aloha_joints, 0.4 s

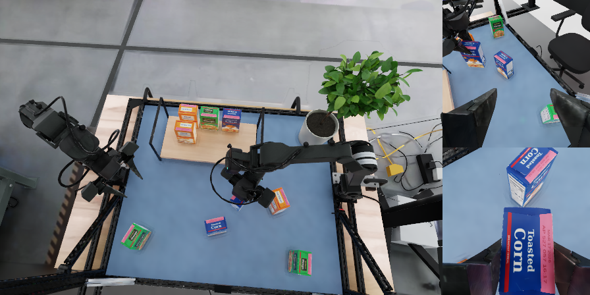R joints 1 110 93 -58 -22 -52, -75 -42 151, -39 24 -89, 55 83 -2, 40. L joints -30 43 66 -62 0 0, -108 282 321, -40 -68 -61, -86 51 -1, 60. Camera -269 26 1016, 39 2 -92, 7 -100 2
[-0.520, 0.743, 1.158, -1.088, 0.006, 0.004, 0.75, 0.018, 1.925, 1.621, -1.004, -0.388, -0.904, 0.50]

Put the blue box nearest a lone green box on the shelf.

[-0.520, 0.743, 1.158, -1.088, 0.006, 0.004, 0.76, -0.294, 2.020, 1.853, -0.987, -0.253, -0.494, 0.46]
